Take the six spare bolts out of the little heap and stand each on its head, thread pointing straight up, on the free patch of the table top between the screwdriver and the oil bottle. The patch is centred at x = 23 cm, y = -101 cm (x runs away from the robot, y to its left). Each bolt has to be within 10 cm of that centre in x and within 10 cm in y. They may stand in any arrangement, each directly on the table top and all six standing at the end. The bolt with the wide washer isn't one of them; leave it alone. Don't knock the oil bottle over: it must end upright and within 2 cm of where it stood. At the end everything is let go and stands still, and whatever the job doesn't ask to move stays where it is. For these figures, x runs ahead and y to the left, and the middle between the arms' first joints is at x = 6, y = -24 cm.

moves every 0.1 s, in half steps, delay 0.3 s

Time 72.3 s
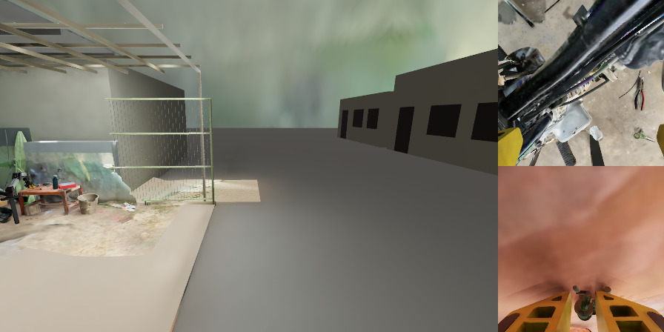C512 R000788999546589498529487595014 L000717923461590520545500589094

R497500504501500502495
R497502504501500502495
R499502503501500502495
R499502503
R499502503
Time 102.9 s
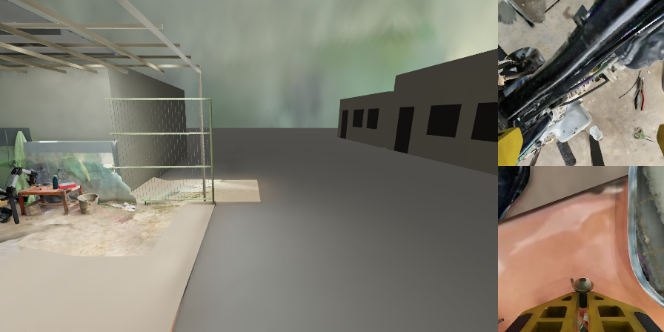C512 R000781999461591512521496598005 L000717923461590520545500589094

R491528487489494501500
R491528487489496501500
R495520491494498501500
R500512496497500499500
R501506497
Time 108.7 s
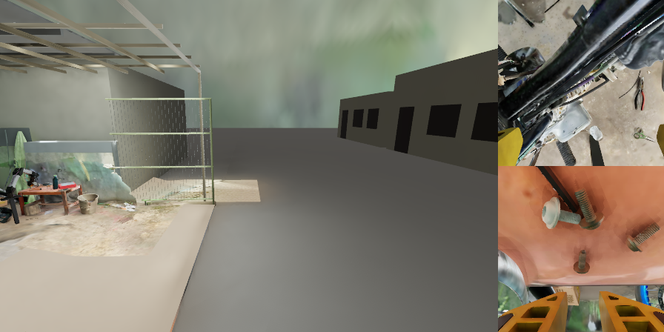C512 R000781999454588511486505401022 L000717923461590520545500589094

R504494512
R502490513
R504490512
R504490512
R505490513
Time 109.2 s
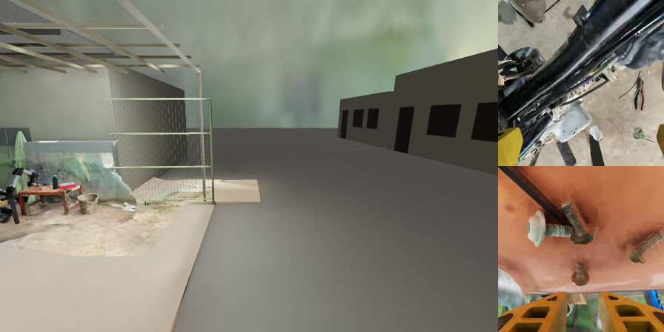C512 R000783999454588510484503401022 L000717923461590520545500589094

R504490512
R504490512
R504490512
R504490512
R504490512
R504490512
R503492510
R503492510
R504492507
R504492507
R504492507
R504492507
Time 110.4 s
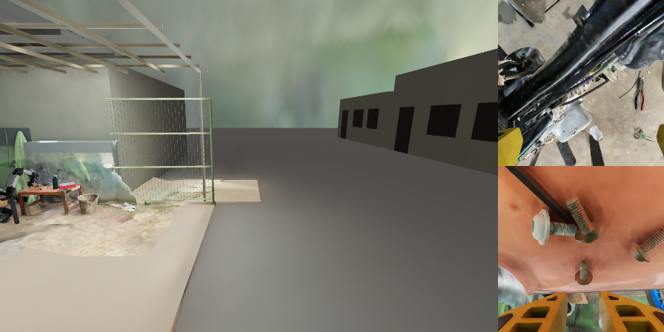C512 R000783999454588511483503401022 L000717923461590520545500589094

R504492507
R504492507
R504492507
R503492505
R502494504
R501496502
R501494502
R501494502
R501494502
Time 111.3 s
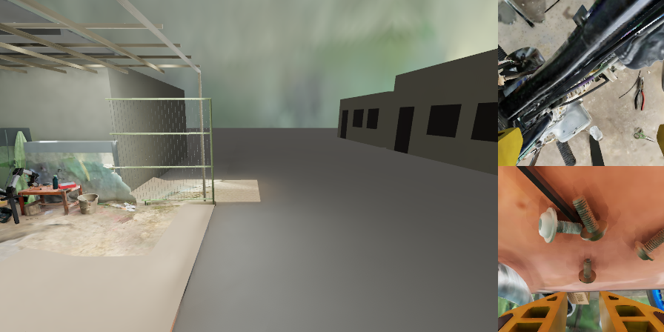C512 R000783999454588512483504402022 L000717923461590520545500589094

R501494502
R501494502
R501494502
R501496502
R501496502
R500496500
R503522496495500498500
R504546491489500496500
R504552491487500497500
R504558487486500498500
R503552483486500498500
R501544484488500499500
R501542484488500499500
R500546482488500499500
R499522489493500499500
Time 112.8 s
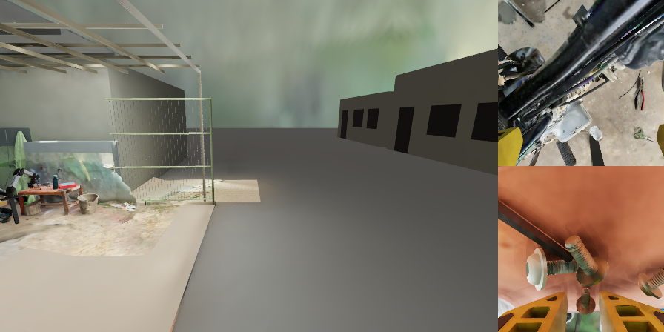C512 R000788999455589508483500402022 L000717923461590520545500589094

R499498498500500500500
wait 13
R500522491495500498495
R503546487488500499495
R503544487488500499492
R503540487488500499492
R501520493495500498494
R499498498500500500495
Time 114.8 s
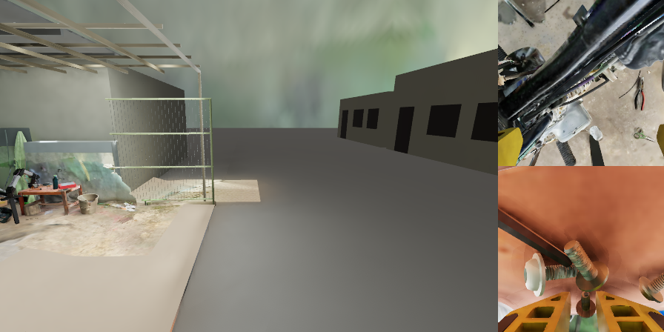C512 R000788999455589508482500402015 L000717923461590520545500589094

R499500498500500500495
R501500497500500500495
hold
hold
hold
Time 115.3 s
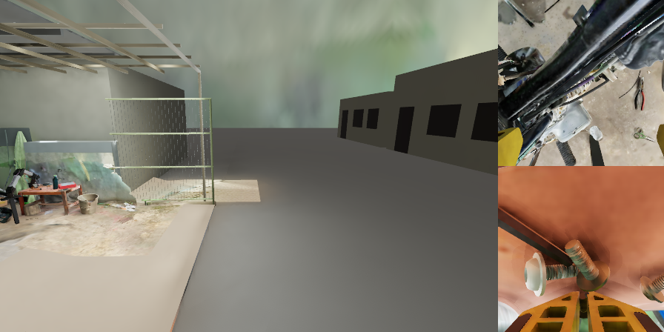C512 R000788999455589508482500402004 L000717923461590520545500589094

R500470504507500501506
R501438511515500499500
R519432506513496487500
R535436502510494475500
R582480490489484438500
R621516481474476405500
R660514502476470373500
R688516508477468353500
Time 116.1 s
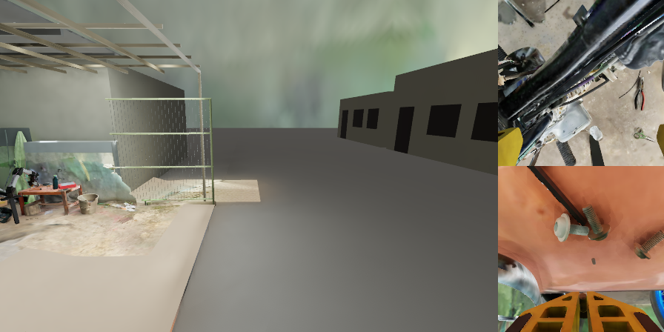C512 R000779999464593513483508402005 L000717923461590520545500589094

R689506523487468343500
R684488541499470339500
R679452548516476342500
R674420560530482343500
R654446534525488364500
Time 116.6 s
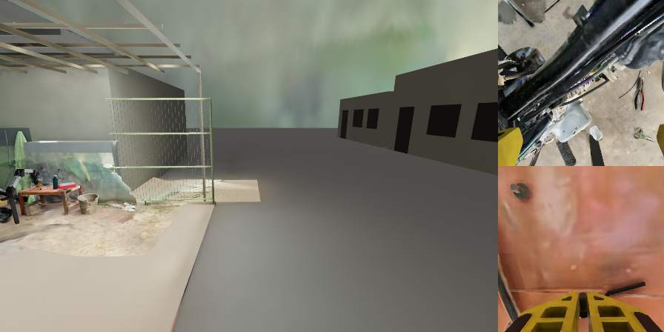C512 R000778999540591512505511401005 L000717923461590520545500589094

R629452524525492382500
R594490508511496420500
R563530495497500450500
R531532500494500471500
R513544495489500483500
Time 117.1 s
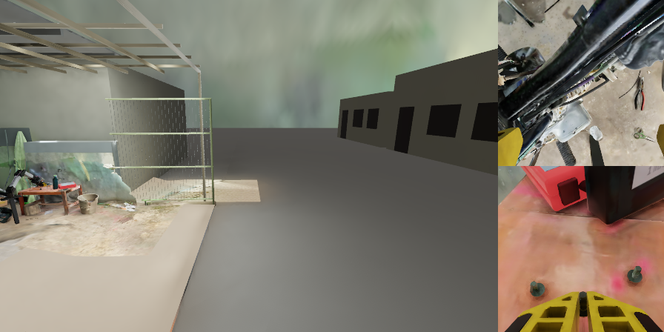C512 R000781999589539525526502403005 L000717923461590520545500589094

R508550489485502488500
R505548488486502489500
R499524498492500497500
R490502512500496504500
R490504512498496505500
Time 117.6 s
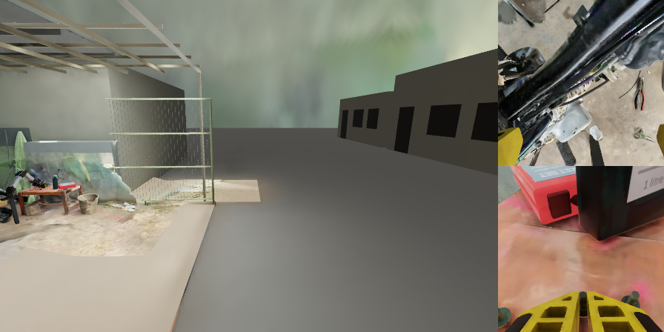C512 R000785999592531524526497404005 L000717923461590520545500589094

R495504512498496505500
R496504511498498505500
R496504511500498504500
R495504512500496504500
R496504511
R496504509
R497504508
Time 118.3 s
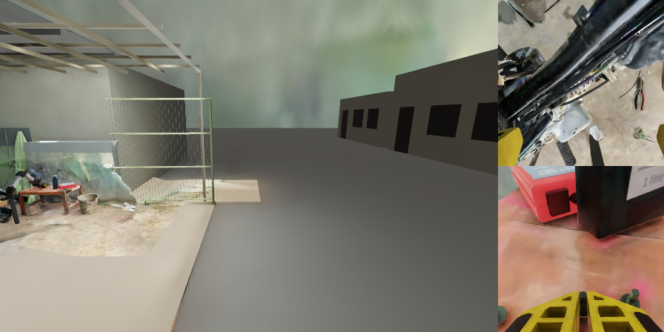C512 R000785999592532524526497404005 L000717923461590520545500589094

R496504506
R496504506
R496504506
R496504506
R496504506
R496504506
R496504506
R498504505
R498504505
R503496501501502497517
R506488495502504490518
R506486495502504490511
R504488496502504490500
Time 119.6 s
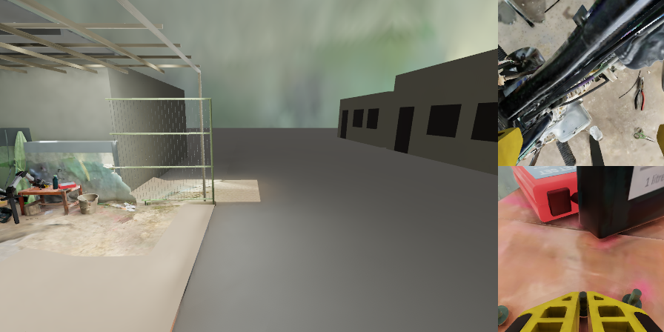C512 R000786999592532525527497404010 L000717923461590520545500589094

R496448504512504492500
R487410513521504494500
R476410523523492502500
R465424533522482509500
R438456529510448520500
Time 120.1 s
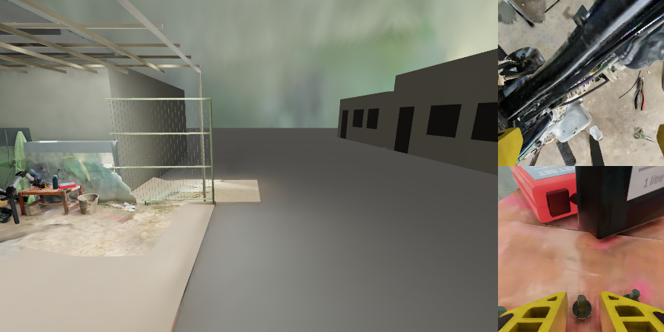C512 R000782999592531525527500404022 L000717923461590520545500589094

R415490523496418527500
R393508501478390531500
R375502501471372535500
R368502486461366533500
R367508471450364530500
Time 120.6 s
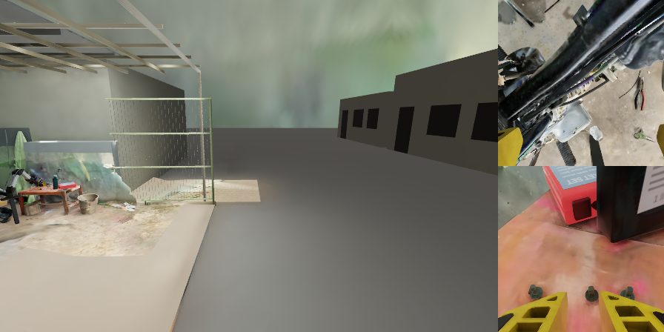C512 R000778999576544548553502415022 L000717923461590520545500589094

R369506468446366521500
R379504460441368512500
R383524445432368503500
R382538435425368498500
R389530440429376489500
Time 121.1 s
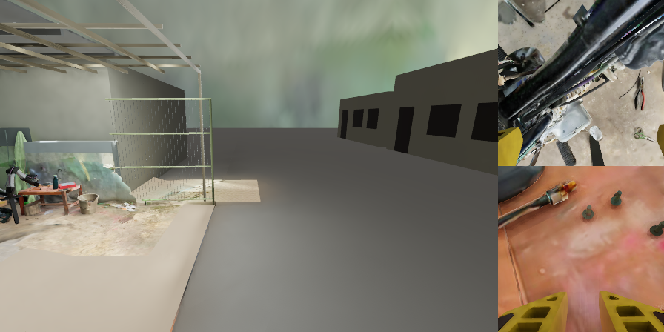C512 R000778999516573566597500476022 L000717923461590520545500589094

R398530440435384482500
R413528452449408483500
R431520466464430487500
R461524480476460492500
R479532490485480497500
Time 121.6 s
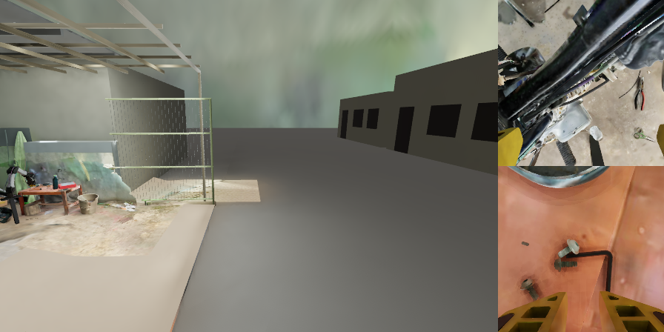C512 R000779999487593535589496545022 L000717923461590520545500589094

R492526493490492498500
R496514496494498501500
R495506498
R495506498
R494506501
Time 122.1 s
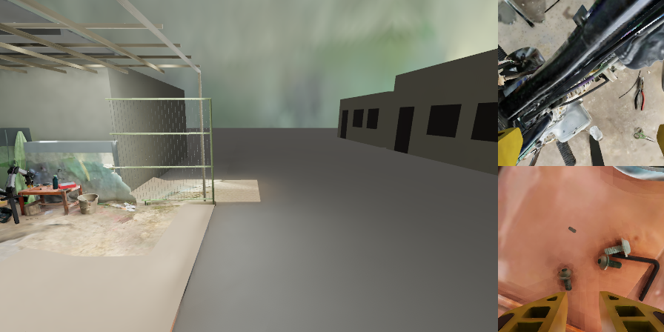C512 R000781999486596525582497557022 L000717923461590520545500589094

R494506501
R494506501
R495506503
R494506501
R495506503
R495506503
R495506503
R495506503
R494506501
R495506503
R488508504
R482512505499498503500
R479520502
R476528501496496502500
R478536500494498501500
R483540497492500502500
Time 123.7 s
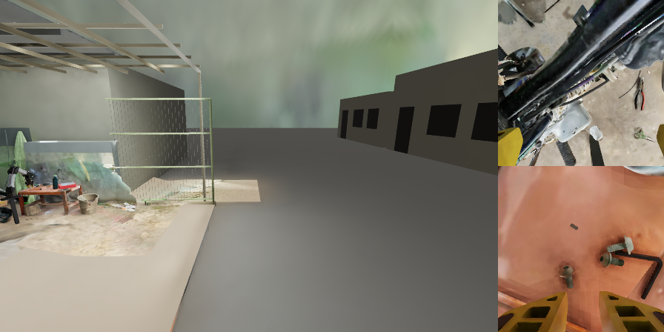C512 R000781999486596524581498558022 L000717923461590520545500589094

R493540495491500500500
R499538494491500500500
R499538494491500500500
R498540492490500498500
R499516498496500500500
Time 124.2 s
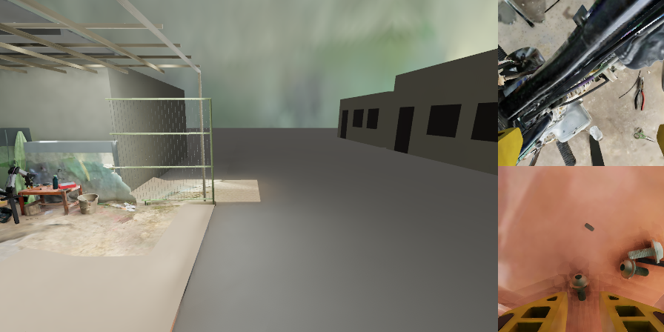C512 R000787999486597519581500559022 L000717923461590520545500589094

R498498501501502502500
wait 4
R500514496497500499495
R502530490492500497495
R502528490492500497492
R502528490492500497492
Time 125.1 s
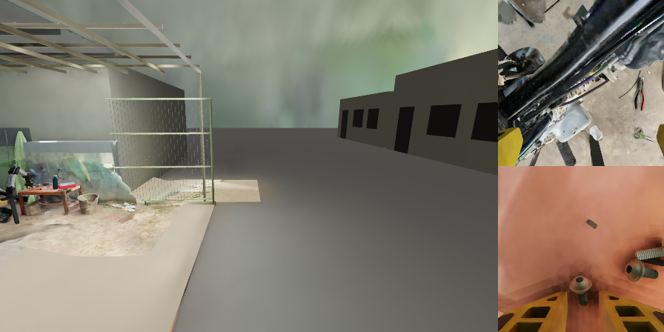C512 R000788999487598518581500559020 L000717923461590520545500589094

R502514495496500497494
R503500501501500497495
R504502498499500498495
R504502498499500498495
hold
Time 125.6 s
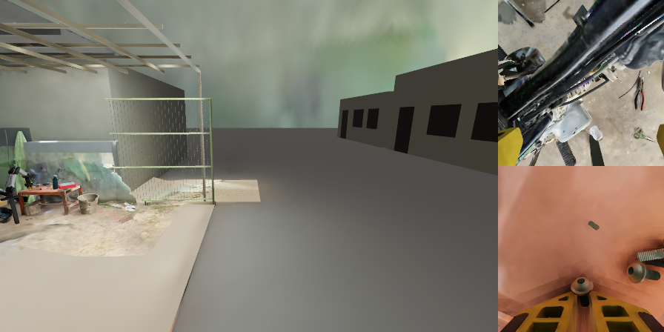C512 R000788999486597518581501559005 L000717923461590520545500589094

hold
R502502499499500498506
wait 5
R496468509510498502500
R490434521519498506500
R488420522522486507500
R488416520522474509500
R487458505511440504500
R486500489500412500500
R489510483496384497500
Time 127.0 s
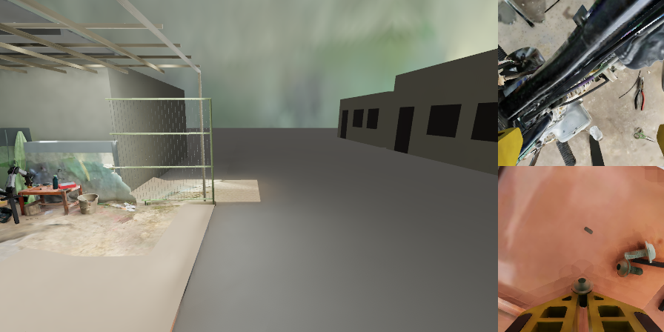C512 R000780999483596524577498564005 L000717923461590520545500589094

R494516479494368496500
R496512479495362498500
R495504478496362500500
R494512479492378502500
R495524478490396503500
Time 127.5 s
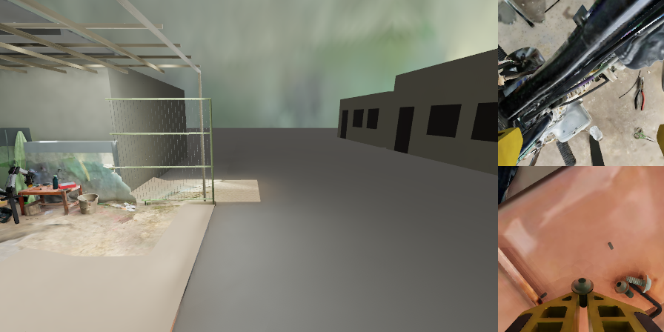C512 R000780999476596511529496596005 L000717923461590520545500589094

R495534478486430503500
R498538479485458501500
R498536479485478501500
R499534480486490503500
R499534480486494503500
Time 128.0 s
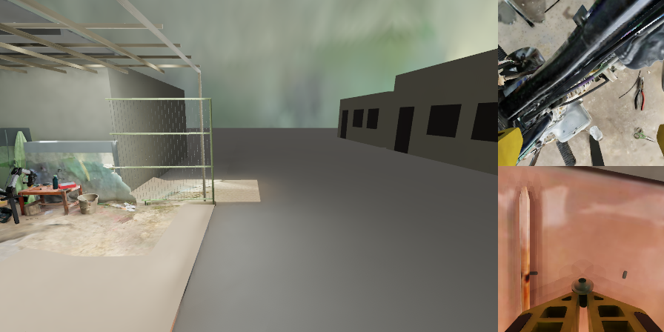C512 R000784999477597495474498596005 L000717923461590520545500589094

R499534480484496504500
R501518488492498502500
R501500497500498500500
hold
hold
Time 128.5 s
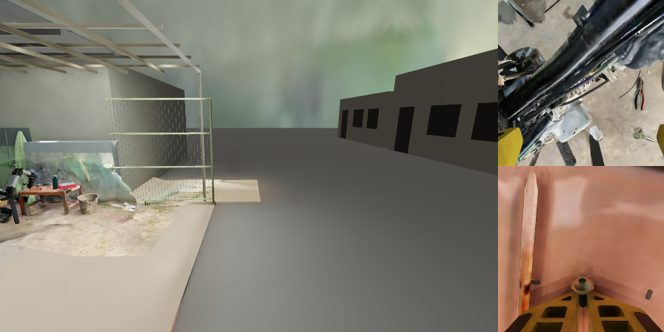C512 R000788999478597491471503596005 L000717923461590520545500589094

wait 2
R500500496498498501518
R496500493497500504518
R495466503506500504511
R493434513516502505500
R494428519519514502500
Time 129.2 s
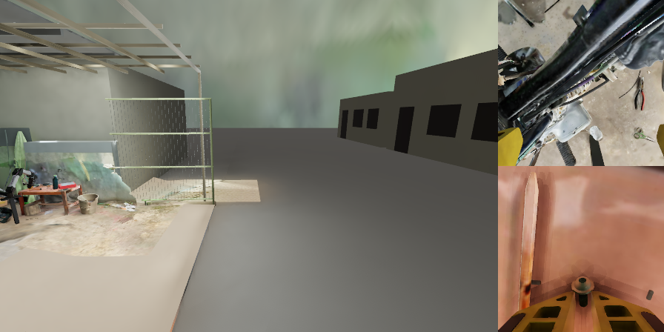C512 R000788999478597491471503596022 L000717923461590520545500589094

R497432524520528499500
R502460517512566492500
R509486509504598489500
R507496496496630484500
R504490494493648481500
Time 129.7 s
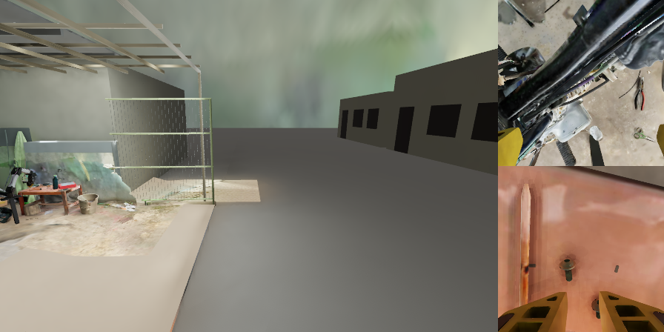C512 R000779999478597503482493598022 L000717923461590520545500589094

R501494488484656477500
R502502481476660474500
R503500479468660476500
R502510472461660480500
R500510464452660489500
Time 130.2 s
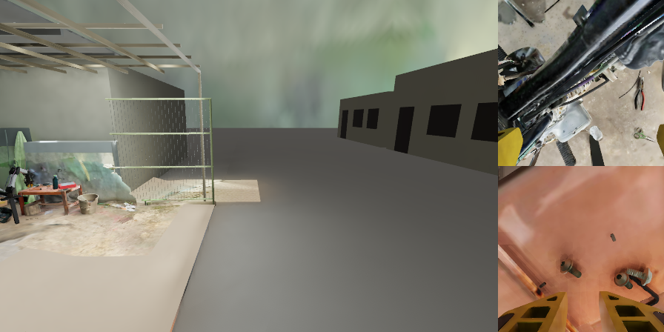C512 R000779999496600507558497582022 L000717923461590520545500589094

R495504464448660495500
R488500477451658505500
R486500485452658511500
R488490499458656524500
R484478513465654533500
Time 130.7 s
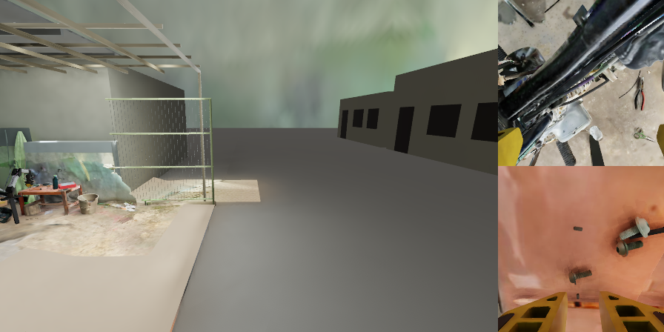C512 R000779999497599487600504502022 L000717923461590520545500589094

R485480514470644538500
R486482516475636540500
R488476511485604532500
R491470513495576525500
R491498509495544516500
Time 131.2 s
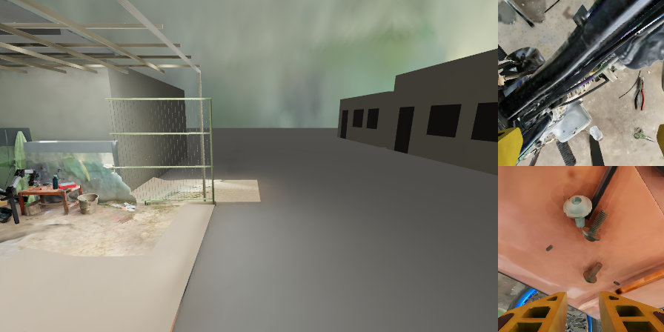C512 R000781999464592483556507417022 L000717923461590520545500589094

R496530496487522509500
R497522499492510502500
R500506504497504499500
R500504504
R500504504
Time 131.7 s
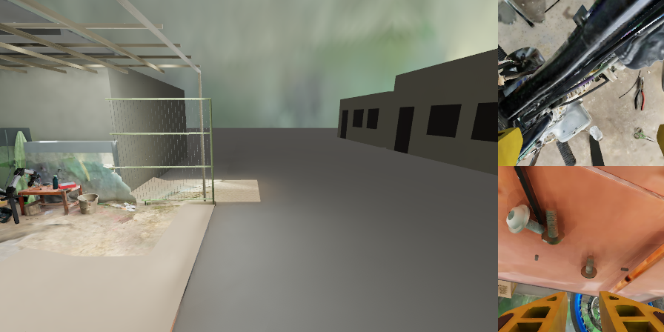C512 R000781999456589489535506407022 L000717923461590520545500589094

R502504504
R502504504
R500502504
R499504503
R500504504
R502504504
R502504504
R500504504
R499504503
R500502504
R502504504
R503516501495502498500
R504528500489504496500
R504536498489504496500
R504542496487504497500
R502540490486502498500
R499540485485502501500
R499542485485502501500
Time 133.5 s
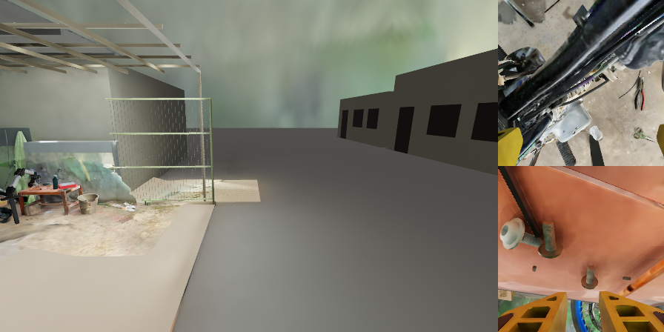C512 R000784999456589487535504406022 L000717923461590520545500589094

R499540485485502501500
R500518491491502500500
R500498496497500499500
hold
hold
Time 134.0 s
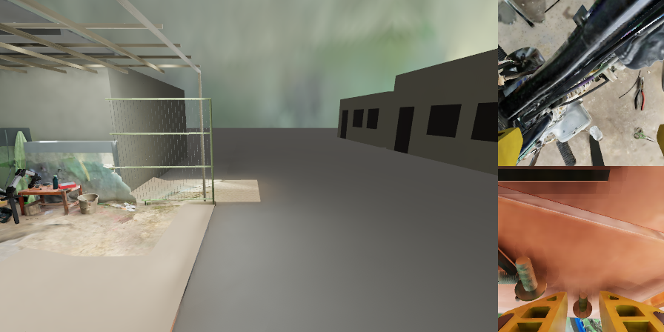C512 R000788999456588484535500406022 L000717923461590520545500589094

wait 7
R500514496496500500495
R501530493493500499495
R499528494494500501492
R500526496494500501492
R499514498498500501494
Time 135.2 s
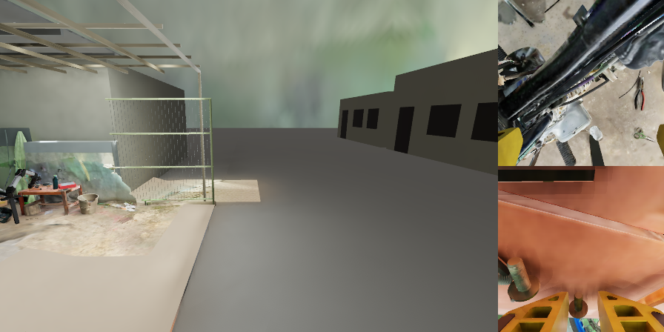C512 R000788999457589483535498406017 L000717923461590520545500589094

R499500503502500499495
R498502501502500499495
R501502502502500499495
hold
hold
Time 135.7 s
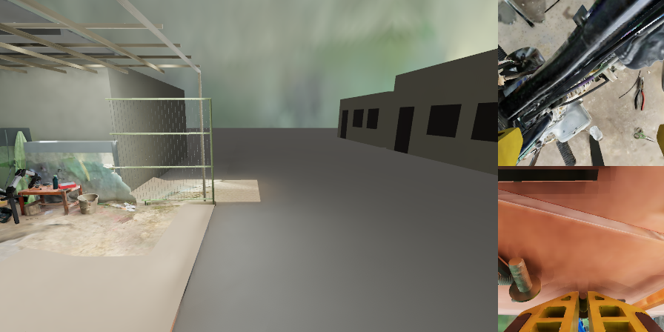C512 R000788999457588483535499406005 L000717923461590520545500589094

R500468509509500500500
R500436518516502501506
R512434523523502488500
R524436530527504477500
R565454543535508444500
R600474555538514416500
R629472569548518386500
